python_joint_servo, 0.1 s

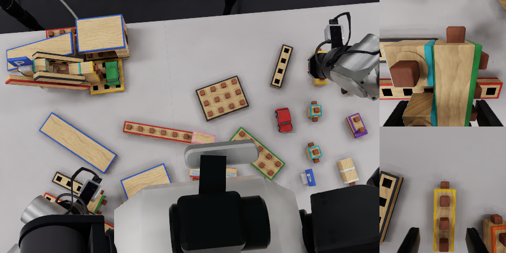R joints -68 -65 99 -71 104 -22 135, 390 -381 63, 26 -2 -96, -8 -100 0, 53. L joints 20 52 -27 -122 -161 -60 -98, 47 307 57, 0 0 -100, -51 -86 0, 75. Camera 82 21 1224, 15 -2 -99, -10 -100 0
right.servo_j([-1.179, -1.140, 1.727, -1.238, 1.821, -0.391, 2.348])
right.gripper.move(0.053)
left.servo_j([0.356, 0.903, -0.468, -2.122, -2.804, -1.040, -1.707])
left.gripper.move(0.075)

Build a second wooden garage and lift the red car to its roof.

right.gripper.move(0.051)
left.servo_j([0.353, 0.896, -0.473, -2.110, -2.808, -1.034, -1.704])
left.gripper.move(0.034)
